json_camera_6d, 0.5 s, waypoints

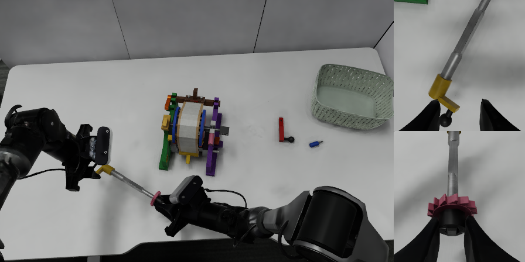R -84 176 801, -83 -9 55, 50 -55 67, 19. L -230 84 751, 21 43 88, -6 90 -43, 31. Camera 861, -2 -43 -90
{"right": {"position": [-0.084, 0.176, 0.801], "rotation": [-0.241, -0.830, -0.503, 0.497, -0.551, 0.670], "gripper": 0.019}, "left": {"position": [-0.230, 0.084, 0.751], "rotation": [0.977, -0.037, -0.210, -0.057, 0.903, -0.425], "gripper": 0.031}}

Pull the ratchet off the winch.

{"right": {"position": [-0.081, 0.182, 0.806], "rotation": [-0.109, -0.972, -0.209, 0.379, -0.235, 0.895], "gripper": 0.000}, "left": {"position": [-0.231, 0.102, 0.749], "rotation": [0.760, -0.646, -0.077, 0.503, 0.658, -0.560], "gripper": 0.050}}
